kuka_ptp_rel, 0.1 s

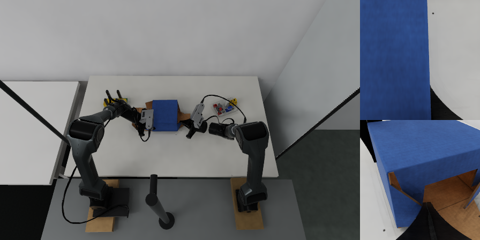R joints 12 120 -45 -60 -58 14, 349 -30 54, 38 83 -41, 91 -41 4, 0. L joints -14 110 -62 -50 49 112, 325 124 40, -2 -56 -83, -100 -1 3, 2. Camera -160 -27 1014, 48 1 -88, 3 -100 0

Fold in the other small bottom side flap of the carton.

R: PTP_REL {A1 0.36, A2 0.09, A3 -0.14, A4 0.47, A5 0.33, A6 0.04}
L: PTP_REL {A1 0.14, A2 0.03, A3 0.13, A4 -0.41, A5 0.09, A6 0.48}
L: GRIP(0.0)
